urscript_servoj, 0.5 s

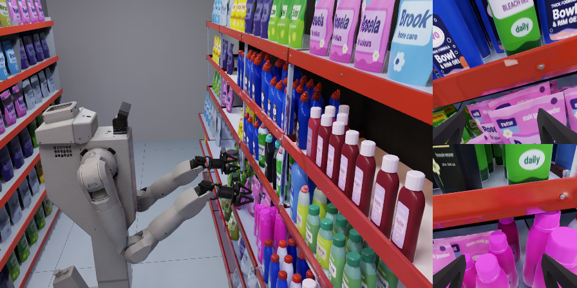R joints -13 4 9 115 -8 -46 -22, 679 -159 -32, 98 -11 -17, -13 -99 -9, 72. L joints 13 10 -8 -115 -10 44 0, 685 204 -20, 100 4 -8, 1 -94 -33, 67. Torso joints -310. Base. Camera 304 -1716 811, 13 93 -34, 99 -14 0
servoj([-0.2280, 0.0662, 0.1519, 2.0009, -0.1435, -0.8011, -0.3858]) # right
rq_move(50) # right
servoj([0.2300, 0.1728, -0.1457, -2.0096, -0.1740, 0.7606, -0.0075]) # left
rq_move(65) # left
set_torso([-0.310])
set_base([0.000, 0.000, 0.0000])

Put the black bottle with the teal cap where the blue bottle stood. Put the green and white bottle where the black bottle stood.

servoj([-0.4114, 0.1042, 0.2114, 1.9543, -0.1947, -0.7468, -0.5320]) # right
rq_move(68) # right
servoj([0.4110, 0.1732, -0.1918, -1.9851, -0.1974, 0.7392, 0.0020]) # left
rq_move(84) # left
set_base([0.000, 0.000, 0.0002])
